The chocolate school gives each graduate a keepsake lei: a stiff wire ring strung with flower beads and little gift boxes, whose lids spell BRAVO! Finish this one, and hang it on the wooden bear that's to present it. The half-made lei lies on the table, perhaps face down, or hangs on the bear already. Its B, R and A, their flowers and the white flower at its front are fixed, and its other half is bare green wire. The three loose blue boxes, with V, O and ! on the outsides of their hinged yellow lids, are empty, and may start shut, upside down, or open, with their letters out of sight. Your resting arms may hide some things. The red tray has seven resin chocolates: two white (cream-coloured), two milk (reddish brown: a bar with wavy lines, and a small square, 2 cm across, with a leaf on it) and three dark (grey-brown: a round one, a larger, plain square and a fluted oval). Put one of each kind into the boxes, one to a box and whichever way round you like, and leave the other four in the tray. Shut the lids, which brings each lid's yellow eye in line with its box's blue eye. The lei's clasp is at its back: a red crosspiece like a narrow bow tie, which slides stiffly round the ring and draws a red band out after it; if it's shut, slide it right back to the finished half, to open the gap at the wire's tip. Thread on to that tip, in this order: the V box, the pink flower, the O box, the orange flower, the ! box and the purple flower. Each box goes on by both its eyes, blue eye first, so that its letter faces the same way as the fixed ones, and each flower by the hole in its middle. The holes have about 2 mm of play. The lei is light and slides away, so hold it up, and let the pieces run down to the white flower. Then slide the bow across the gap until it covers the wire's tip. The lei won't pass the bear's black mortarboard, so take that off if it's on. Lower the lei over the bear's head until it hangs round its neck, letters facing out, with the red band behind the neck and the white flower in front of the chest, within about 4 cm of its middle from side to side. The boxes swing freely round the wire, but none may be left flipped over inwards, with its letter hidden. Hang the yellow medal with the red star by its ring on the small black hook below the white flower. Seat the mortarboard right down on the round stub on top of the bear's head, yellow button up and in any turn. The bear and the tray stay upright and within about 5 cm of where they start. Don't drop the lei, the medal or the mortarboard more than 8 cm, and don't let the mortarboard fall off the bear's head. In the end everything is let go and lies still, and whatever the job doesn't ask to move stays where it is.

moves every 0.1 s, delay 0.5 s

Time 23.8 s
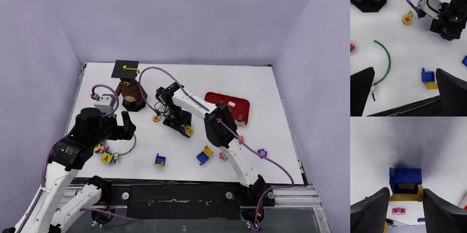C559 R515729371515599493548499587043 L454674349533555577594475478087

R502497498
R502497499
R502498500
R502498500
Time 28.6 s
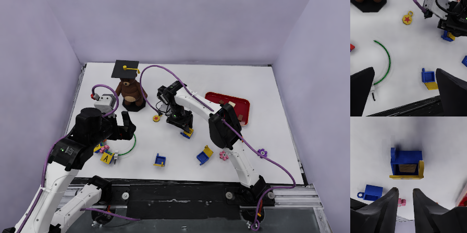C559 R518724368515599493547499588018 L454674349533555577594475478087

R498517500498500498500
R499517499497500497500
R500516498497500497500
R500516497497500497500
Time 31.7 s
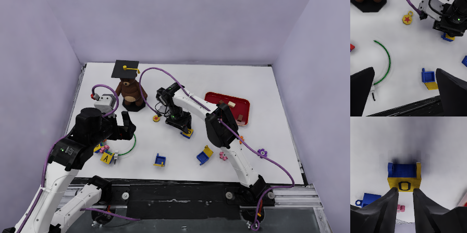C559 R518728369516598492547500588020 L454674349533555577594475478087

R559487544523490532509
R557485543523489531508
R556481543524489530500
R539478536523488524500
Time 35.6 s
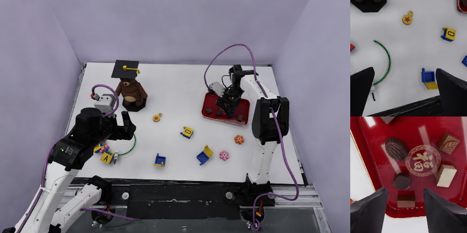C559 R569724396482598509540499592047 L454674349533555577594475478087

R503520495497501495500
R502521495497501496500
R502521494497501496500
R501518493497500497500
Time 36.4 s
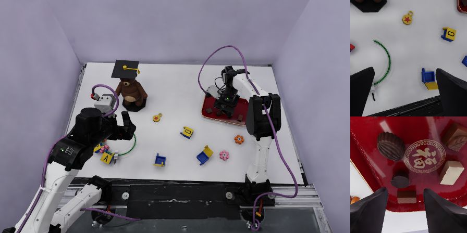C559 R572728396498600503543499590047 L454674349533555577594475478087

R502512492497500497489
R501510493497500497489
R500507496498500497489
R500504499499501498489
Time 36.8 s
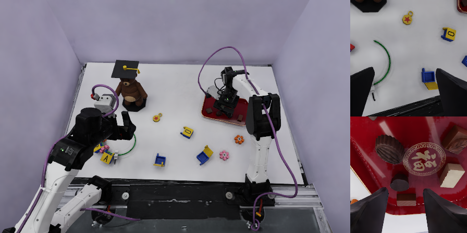C559 R572729396498600503543498590045 L454674349533555577594475478087

R501502499500501499489
R502501500500501500489
R502501500500501500494
R501501500500501500494
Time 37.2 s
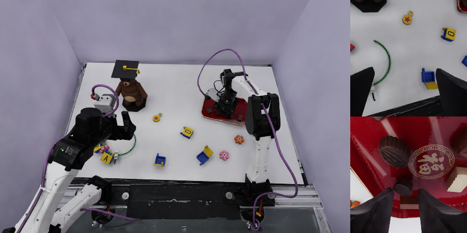C559 R572731394499600500543500590029 L454674349533555577594475478087

R501501500500501501494
R501501500500500501504
hold
hold
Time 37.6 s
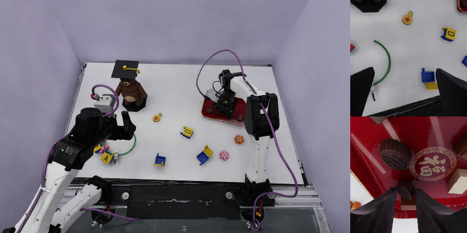C559 R572732394501600500543499590025 L454674349533555577594475478087

R501497499500500500490
R500492499
R500481499
R500470499
R493460496500497500490
R486453493501494500481
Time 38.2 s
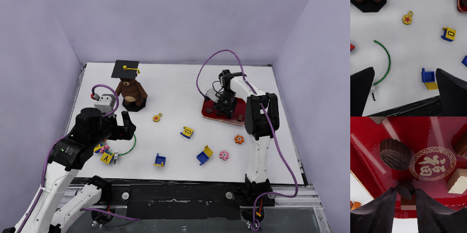C559 R572732394501600500543499590025 L454674349533555577594475478087

R469449482501487501483
R452445472502480501484
R439441461504474501484
R436443452504470502490
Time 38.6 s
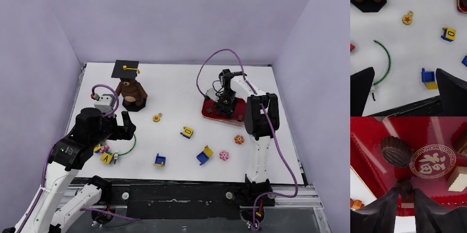C559 R572729393501600499543500590017 L454674349533555577594475478087

R443451440502468501490
R450458435500467500490
R459467433499468500490
R464473433500468500490
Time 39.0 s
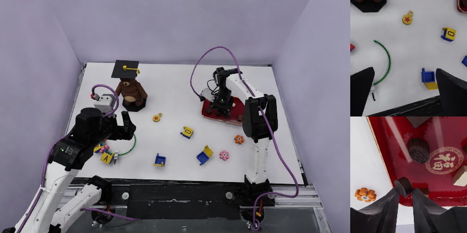C559 R563722389502600498533501594017 L454674349533555577594475478087

R471481427500466501490
R475487423500464501490
R481493423500463502490
R484498428501463503490
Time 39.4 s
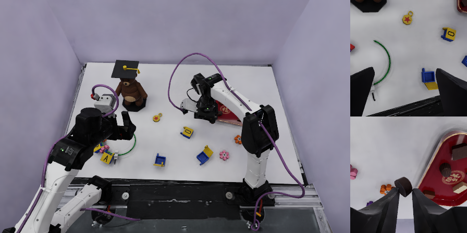C559 R542710373501600501502499600016 L454674349533555577594475478087

R491508448501471504490
R495516465501477504490
R498523489501487504490
R498527504502492505490
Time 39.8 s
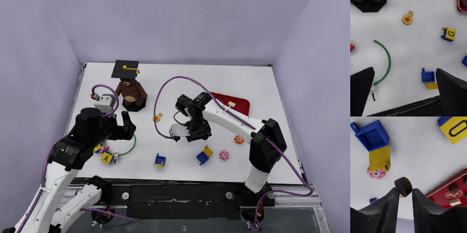C559 R532708349503600500467501595016 L454674349533555577594475478087

R496521511502495506490
R496517514502496506490
R497511515502497505490
R498510514501497504490
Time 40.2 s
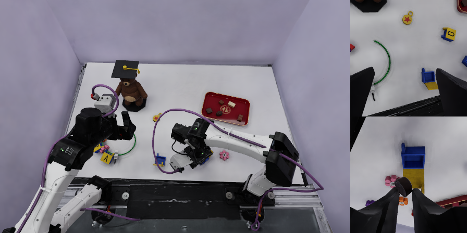C559 R532713331505600499442504581016 L454674349533555577594475478087

R499507511501496503490
R499505509500497502490
R498501505500497502490
R497498503500497502490
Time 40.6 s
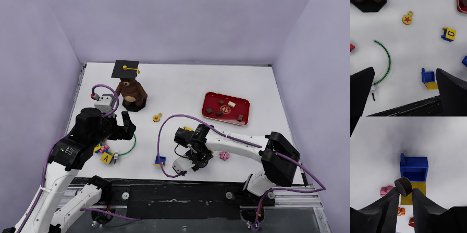C559 R533722333503600500440501580016 L454674349533555577594475478087

R497497501500497501490
R498497501500497501490
R498497500
R499497501
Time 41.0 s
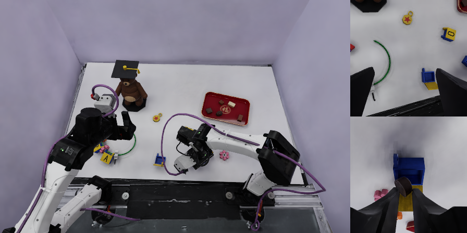C559 R534725336501600501439500579016 L454674349533555577594475478087

R499496500
R499497500
R498497500
R498497501
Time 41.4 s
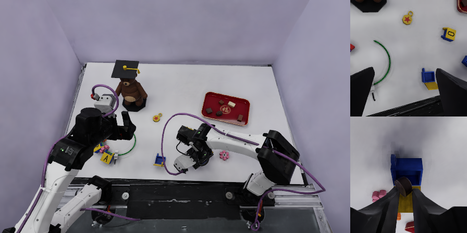C559 R533725336501600501439500579016 L454674349533555577594475478087

R498497500
R498497500
R498497501
R498498501
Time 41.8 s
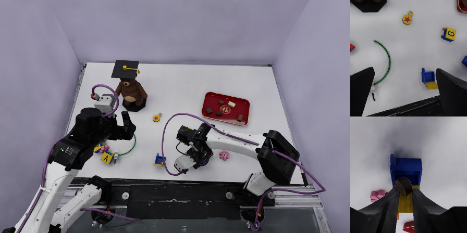C559 R533725336501600501437500578016 L454674349533555577594475478087

R498500502
R498503502
R498506503
R498507503
R499508502
R500510502
R501510500
R502510500
R504510498
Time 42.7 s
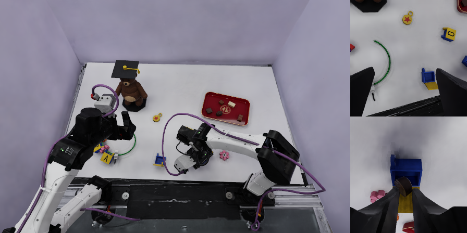C559 R533725336500600501437499578016 L454674349533555577594475478087

R504510498498501497490
R505510498498501497514
R505510498498501497511
R504508498498501498510
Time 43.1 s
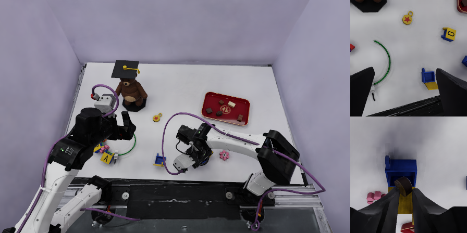C559 R532725337498600502437497578016 L454674349533555577594475478087

R503505498
R501502499
hold
hold
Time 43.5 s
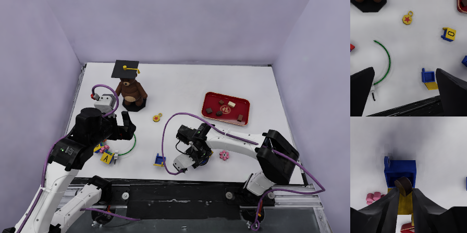C559 R532726337499600502437498578022 L454674349533555577594475478087

hold
hold
hold
R501499499
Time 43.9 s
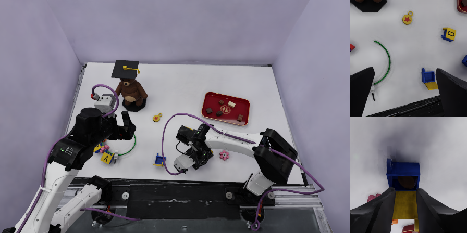C559 R533728337500600501438500578027 L454674349533555577594475478087

R501497499
R501496499
R501494499
R500494500501500500487
R500494500501500500487
R500495500501500500491
R500495500
R500495500
R500495500
R499496501
R499498502
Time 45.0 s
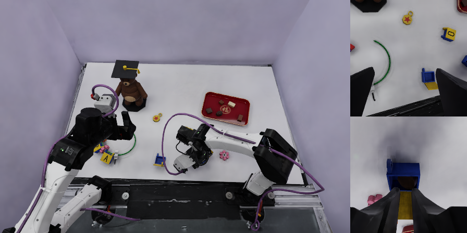C559 R533728337500600500438500578015 L454674349533555577594475478087

R498501503
R497504503
R497505503
R497507503
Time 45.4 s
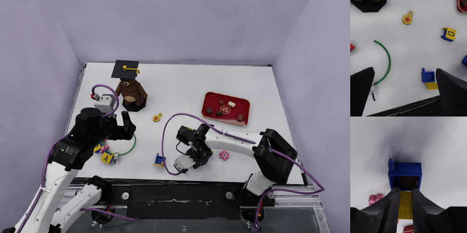C559 R533728337501600500438501578014 L454674349533555577594475478087

R498509503
R499508503
R500508502
R501508501
R501508500
R502508500
R502508500
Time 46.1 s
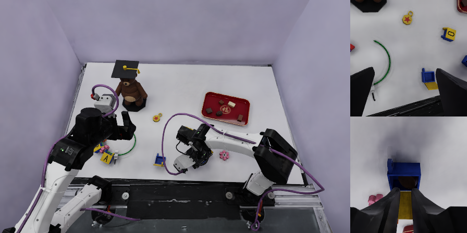C559 R533728337500600500438500578014 L454674349533555577594475478087

R502507501
R500505501
R500502501
hold
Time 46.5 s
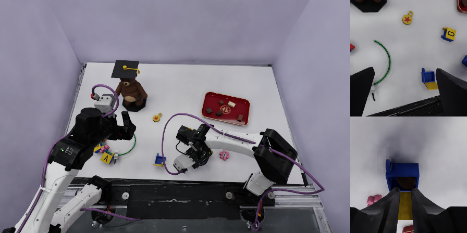C559 R532728337499600501438499578014 L454674349533555577594475478087

hold
hold
R500497499
R500495499
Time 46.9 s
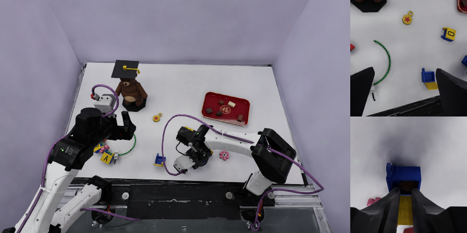C559 R533730337500600500438500578014 L454674349533555577594475478087

R500489500
R500483501
R499474501
R497464502
R495452503501500503500
R497445502500500504500
R503450502495499509510
R509458502489499513510
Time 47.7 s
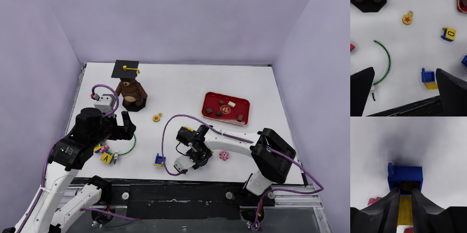C559 R534730336502600500438501578014 L454674349533555577594475478087

R514475502481498521523
R512487501476496528516
R506495500475494533527
R501499497475492536516
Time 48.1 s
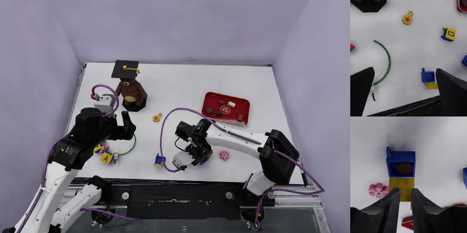C559 R532719338499600501438499579015 L454674349533555577594475478087

R496500492479490532514
R492501489482490527500
R489498487488491520500
R488494487492493514500
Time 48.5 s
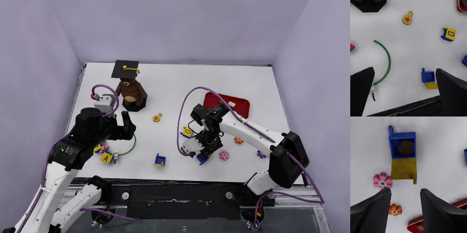C559 R539713343483598487444501583041 L454674349533555577594475478087

R490493488495495510500
R492494489495497507500
R494495490495498505500
R495495490495498505500
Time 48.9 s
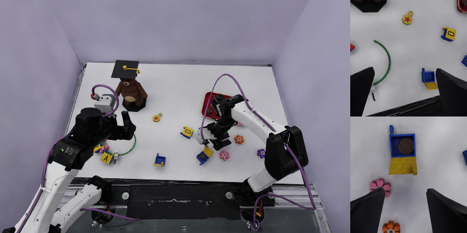C559 R542715345459586469442501581056 L454674349533555577594475478087

R496496492496499504500
R497497495497500503500
R498498498
hold
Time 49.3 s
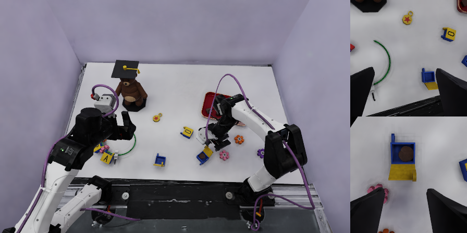C559 R540715344456583467439499579056 L454674349533555577594475478087

hold
hold
R501500502
hold
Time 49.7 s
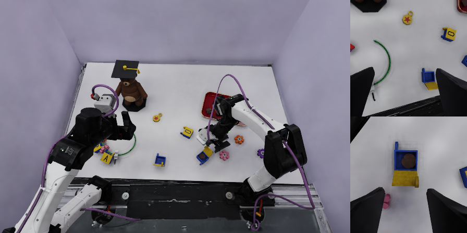C559 R539714341453580463438499578056 L454674349533555577594475478087

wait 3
R500504501
R500507501
R500517501
R501527500
R501528500500500500500
R500523502
R498513505503500502500
R498507505503499502500
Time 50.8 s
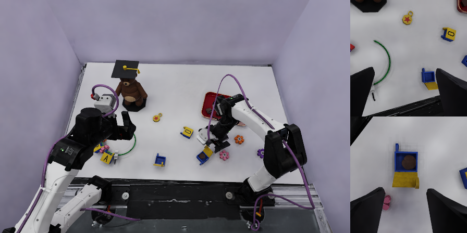C559 R539714341452580463438500578056 L454674349533555577594475478087

R498504504502499501495
R499502502502499501495
R499502502501499501495
R499501502502499501495
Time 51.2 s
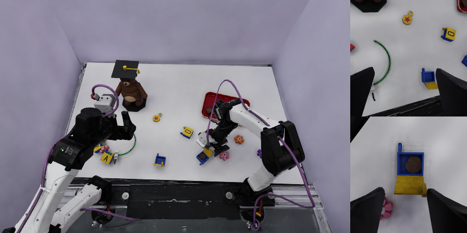C559 R540721340453579461438502579056 L454674349533555577594475478087

R499501501501500501495
R499501501501500501495
R500501500500500500495
R500500499500500500495
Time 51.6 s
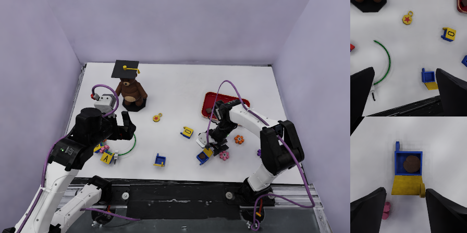C559 R539722341453579462438501578052 L454674349533555577594475478087

R500500499500500500495
R500500499500500500495
R500500499500500500495
R500500499500500500495
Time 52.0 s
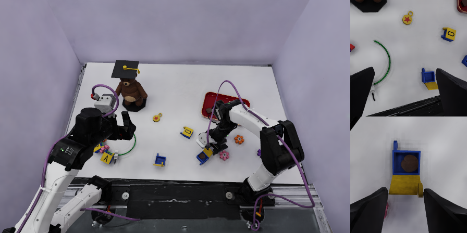C559 R539722341452579462438500578047 L454674349533555577594475478087

R500500499500500500495
R502501501502502496509
R504502503504504492500
R505501504508506485500
